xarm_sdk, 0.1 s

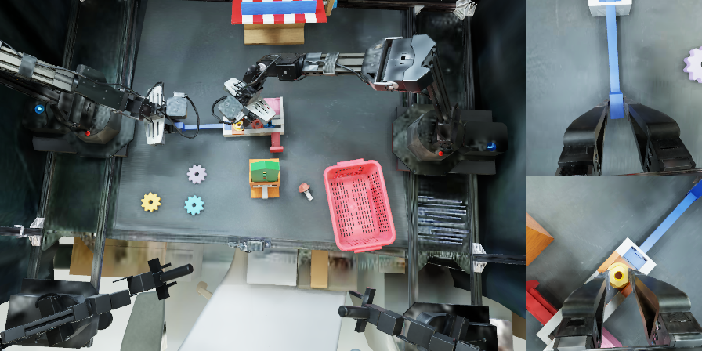R 16 69 44, -41 35 -84, 63 77 1, 21. L -1 241 37, 4 -43 -90, -100 -10 1, 16. Camera -311 -21 1048, 18 1 -98, 6 -100 0
right.set_servo_cartesian([15.8, 68.7, 43.6, 179.1, -32.6, 141.2])
right.set_gripper_position(303)
left.set_servo_cartesian([-0.6, 240.6, 37.0, 179.6, -25.5, -84.3])
left.set_gripper_position(230)

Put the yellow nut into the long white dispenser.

right.set_servo_cartesian([15.5, 66.5, 44.4, 179.3, -32.5, 141.0])
right.set_gripper_position(169)
left.set_servo_cartesian([-0.4, 240.5, 37.1, 179.6, -25.5, -84.2])
left.set_gripper_position(7)
